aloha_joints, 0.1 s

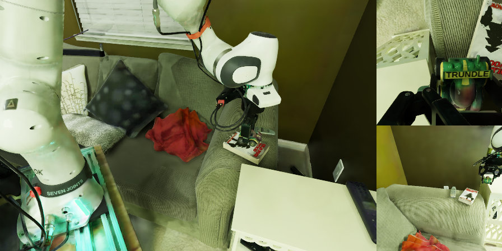R joints -5 19 -5 -123 4 146 48, 574 -104 99, 5 1 -100, 87 49 5, 65. Camera 93 -498 565, 41 70 -58, 86 -52 -2
[-0.095, 0.335, -0.090, -2.147, 0.061, 2.542, 0.832, 0.74]

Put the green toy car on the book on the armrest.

[-0.021, 0.475, -0.081, -1.976, 0.046, 2.506, 0.959, 0.27]
